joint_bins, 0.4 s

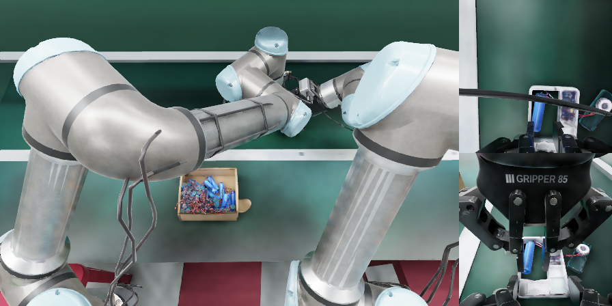R joints 73 -58 112 -127 -45 69, 571 -144 12, 1 74 -67, 100 -4 -3, 63. L joints 44 -51 86 -125 -94 -316, 560 -113 23, -4 -6 -100, 100 0 -4, 26. Camera -2 5 869, 47 -1 -88, 0 -100 0

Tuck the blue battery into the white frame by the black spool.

128 128 128 128 128 128 146 133 111 127 147 128 132 99
